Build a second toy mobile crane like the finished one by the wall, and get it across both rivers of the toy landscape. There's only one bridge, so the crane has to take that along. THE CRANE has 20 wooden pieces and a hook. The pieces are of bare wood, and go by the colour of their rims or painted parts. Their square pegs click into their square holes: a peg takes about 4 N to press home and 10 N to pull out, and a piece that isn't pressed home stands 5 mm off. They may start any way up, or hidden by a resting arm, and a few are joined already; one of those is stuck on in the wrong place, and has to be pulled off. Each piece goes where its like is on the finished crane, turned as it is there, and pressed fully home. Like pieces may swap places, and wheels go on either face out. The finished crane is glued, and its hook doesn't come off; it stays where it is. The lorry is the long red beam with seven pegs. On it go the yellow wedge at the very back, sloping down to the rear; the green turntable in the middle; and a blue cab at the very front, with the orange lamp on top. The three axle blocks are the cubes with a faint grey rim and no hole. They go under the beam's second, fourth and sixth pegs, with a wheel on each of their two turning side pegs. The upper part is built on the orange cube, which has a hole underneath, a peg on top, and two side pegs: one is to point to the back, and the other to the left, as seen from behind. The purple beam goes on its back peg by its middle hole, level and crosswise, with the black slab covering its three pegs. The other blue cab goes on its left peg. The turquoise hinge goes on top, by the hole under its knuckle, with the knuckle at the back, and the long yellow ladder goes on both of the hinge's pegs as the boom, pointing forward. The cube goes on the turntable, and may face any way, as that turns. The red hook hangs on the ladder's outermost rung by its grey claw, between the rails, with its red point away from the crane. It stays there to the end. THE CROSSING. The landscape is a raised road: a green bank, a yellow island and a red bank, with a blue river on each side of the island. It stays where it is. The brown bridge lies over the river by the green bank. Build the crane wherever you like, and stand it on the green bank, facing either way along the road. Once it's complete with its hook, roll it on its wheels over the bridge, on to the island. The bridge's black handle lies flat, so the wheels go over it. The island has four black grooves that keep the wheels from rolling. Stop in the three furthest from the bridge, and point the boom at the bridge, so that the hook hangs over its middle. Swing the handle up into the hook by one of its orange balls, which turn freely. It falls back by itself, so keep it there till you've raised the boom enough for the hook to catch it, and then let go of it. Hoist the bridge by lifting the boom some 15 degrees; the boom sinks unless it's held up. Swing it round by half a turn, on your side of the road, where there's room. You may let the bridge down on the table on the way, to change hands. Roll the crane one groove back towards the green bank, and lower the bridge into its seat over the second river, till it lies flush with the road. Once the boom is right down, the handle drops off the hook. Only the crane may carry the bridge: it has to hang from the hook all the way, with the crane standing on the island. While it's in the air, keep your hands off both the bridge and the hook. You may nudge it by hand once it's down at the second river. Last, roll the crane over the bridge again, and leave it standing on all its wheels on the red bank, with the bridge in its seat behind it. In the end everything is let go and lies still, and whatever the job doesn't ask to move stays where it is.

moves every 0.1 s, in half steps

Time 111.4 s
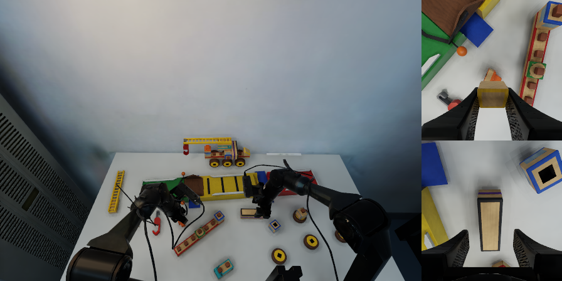C547 R540709343475597498499498400053 L465700332517597518571500430030

L508540353501526499490
L503546376501522499490
L498550400500518497490
L500540441500510497490
L501528470500506497490
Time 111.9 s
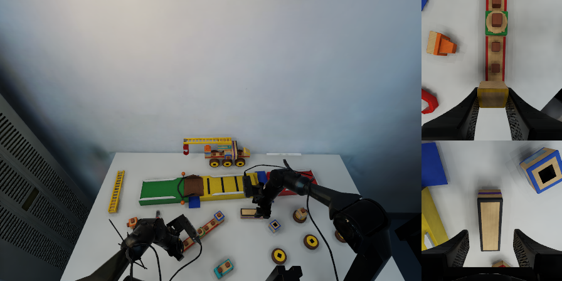C547 R540709343475597498499498400053 L465709310519597515562500421030

L503512492
L503504494
L501504493
L500504492
L501504490
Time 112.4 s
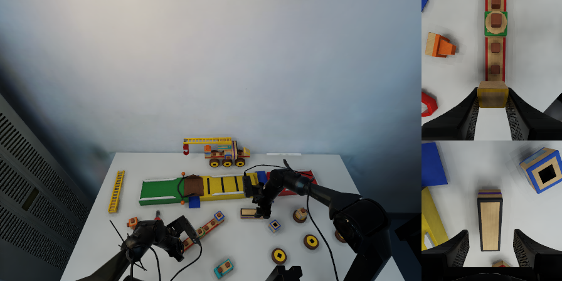C547 R540709343475597498499498400053 L466710311520596517561501421031

L501504490
L501504490
L500504492
L500504492
L500502492
L500502492
L500502492
L500502492
L500502492
L500502492
L499502493
L500502494
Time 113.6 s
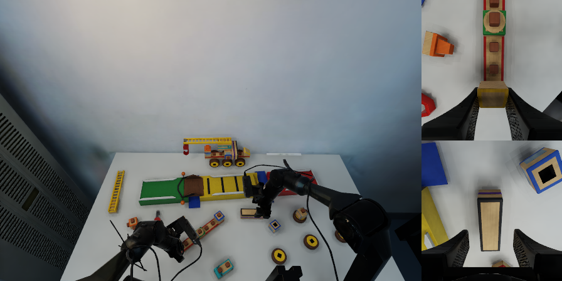C547 R540709343475597498499498400053 L466710310520597516561501421031

L499500496
L499500496
L499500496
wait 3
L500502497
L500504497
L500506497
L501508499
L500510500
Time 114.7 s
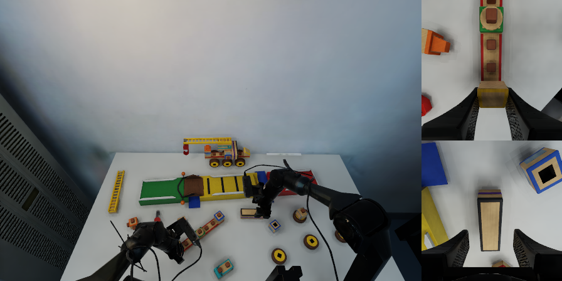C547 R540709343475597498499498400053 L466711309521597515561499421031

L500510503
L500506506
L500504506
L500502506
L500502506
L500502506
L500502506
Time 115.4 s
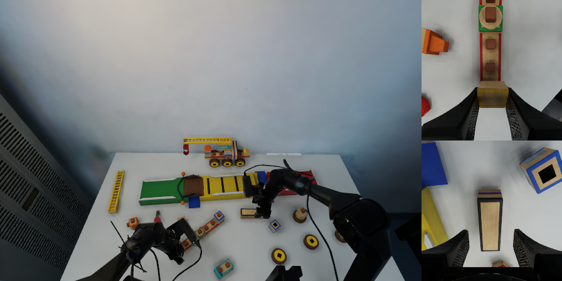C547 R540709343475597498499498400053 L466712309521597516561500421031

L500502506
L500502506
L500500503
hold
hold
L500502500
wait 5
L500506500
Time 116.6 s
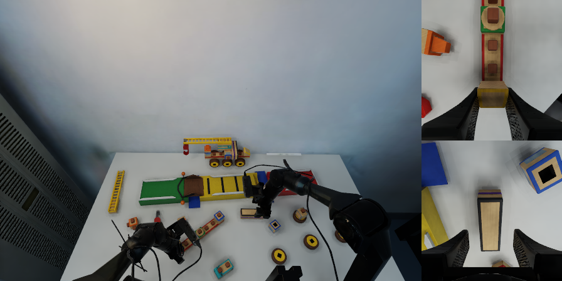C547 R540709343475597498499498400053 L466712309521596516561500421031

L500512500
L500512494
L497510489497500500490
L496508484493500501490
L497508486493502501490
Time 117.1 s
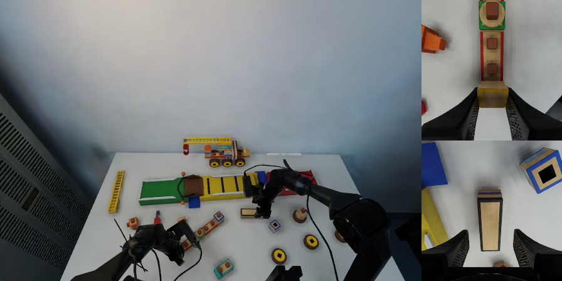C547 R540709343475597498499498400053 L466714308521597515561500421031

L496510487493502501490
L496508487
L497506489
L497506489
L497506489
L497504489
L497506489
L497506489
L497506489
L497506489
L497504489
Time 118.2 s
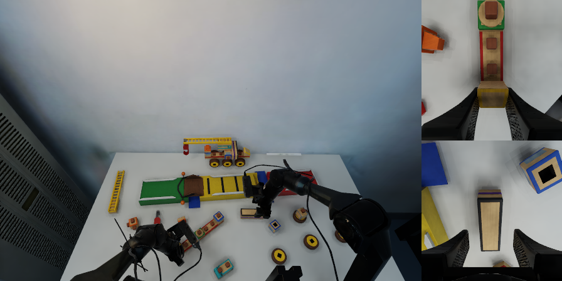C547 R540709343475597498499498400053 L466714308521597515560499420031

L497508486
L496512484494500503490
L494516480492502503490
L491520477490502504490
L491518477492502503490
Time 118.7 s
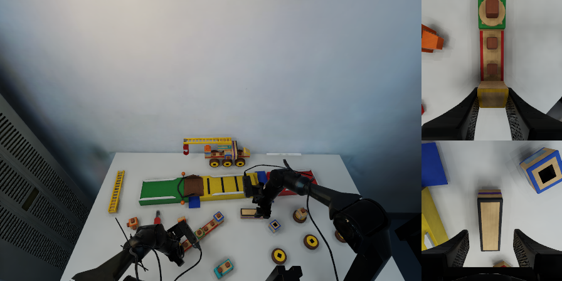C547 R540709343475597498499498400053 L466715308521597515561499421031

L493518476492502503490
L491520475490504504490
L491518475490504504490
L493516476490504504490
L493514476490504504490
L493514476490504504490
L493514476490504504490
L491516477490504504490
L491516477490504504490
L491516477490504504490
L493512479492504503490
L494510483494502503490
L499506490496502501490
L500502497500500500490
L500500497500500500523
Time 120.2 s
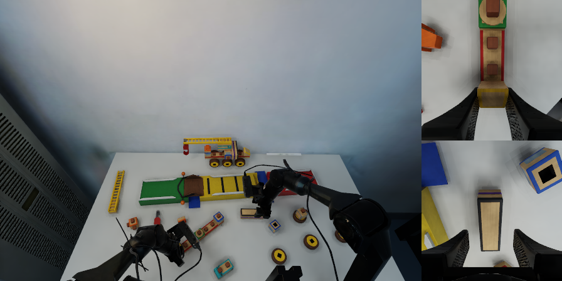C547 R540709343475597498499498400053 L465716308521597515561499421031

L501500499500500500523
L501500499500500500518
L501496504
L501490504
L500482503
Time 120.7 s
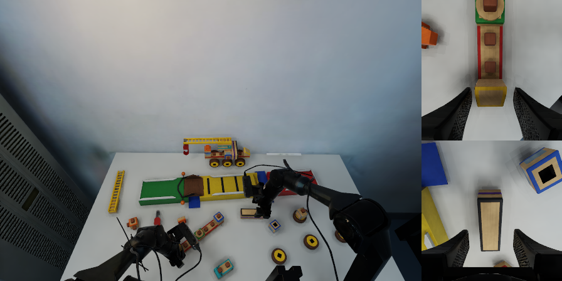C547 R540709343475597498499498400053 L465717307520597513561498421052

L494458500
L492434500
L492432503
L492440503
L493460504
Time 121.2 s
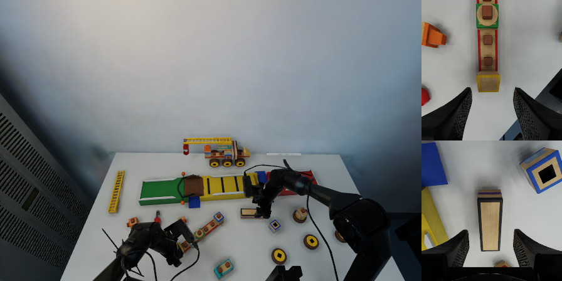C547 R540709343475597498499498400053 L465708306521597512560497420052

L494474506
L496482507
L497484511
L497486511
L497486511
L499486510
L499486510
L499486510
L497486511
L497486511
L499486510
L499486510
L499486510
L499486510
L499486510
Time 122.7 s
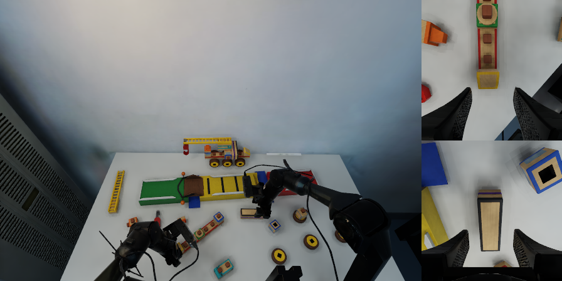C547 R540709343475597498499498400053 L464707305521597512561497421052

L499486510
L499488510
L500492506
L500496503
hold
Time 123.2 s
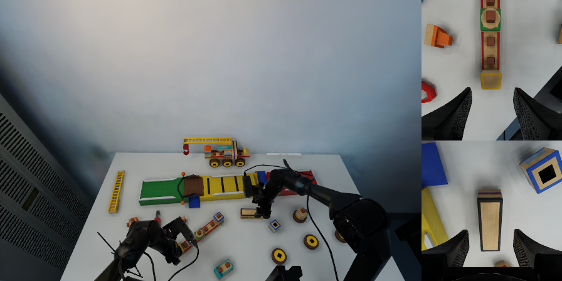C547 R540709343475597498499498400053 L464705306521597514561498421052

hold
L509496511497500503509
L516494521492500506509
L534494540487500513500
L547500549483500517500
L544502547484498516500
